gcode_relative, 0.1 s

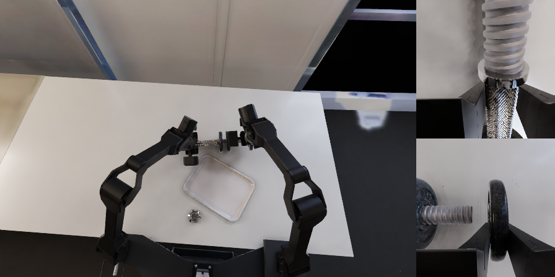R 450 -172 104, 35 -10 -93, 10 -98 14, 11. L 444 59 22, 36 -31 -88, 93 13 34, 20. Camera 58 -8 914, 43 2 -90, 7 -100 1

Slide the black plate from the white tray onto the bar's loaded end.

T1 G91 G1 X0.7 Y1.4 Z-0.7 A-0.5 B-0.2 C-0.2 S0.0
T2 G91 G1 X0.0 Y0.0 Z0.0 A0.0 B0.0 C0.0 S0.0
